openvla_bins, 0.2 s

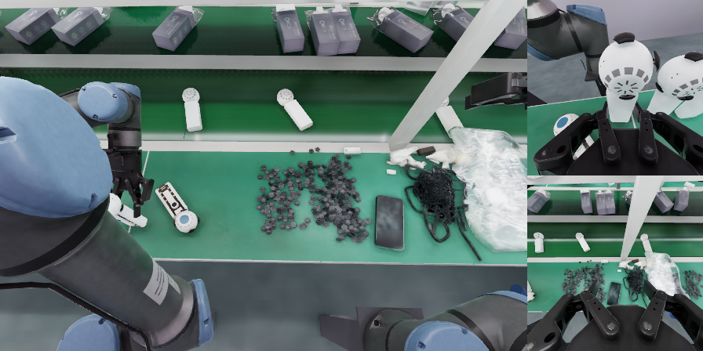R 374 -115 426, 3 -2 100, 100 1 -3, 88. L -357 98 692, -5 99 14, -99 -7 12, 50. Camera 752, -1 -44 -90

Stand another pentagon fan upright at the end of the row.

128 128 128 128 128 128 255 126 131 128 130 116 122 28
